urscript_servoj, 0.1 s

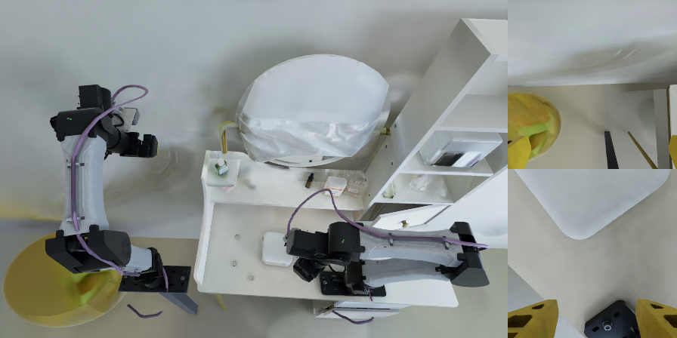R joints 82 57 41 -67 5 31, 38 -155 90, 11 12 -99, 77 -64 1, 51. L joints 12 78 97 -82 6 12, 283 356 298, 47 0 -88, -1 -100 0, 94. Camera -191 19 896, 57 -1 -82, 2 -100 3
servoj([1.4269, 0.9877, 0.7188, -1.1643, 0.0941, 0.5452]) # right
rq_move(116) # right
servoj([0.2115, 1.3606, 1.6979, -1.4264, 0.0990, 0.2016]) # left
rq_move(0) # left

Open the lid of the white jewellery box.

servoj([1.4419, 1.0094, 0.6843, -1.1133, 0.0910, 0.5621]) # right
rq_move(117) # right
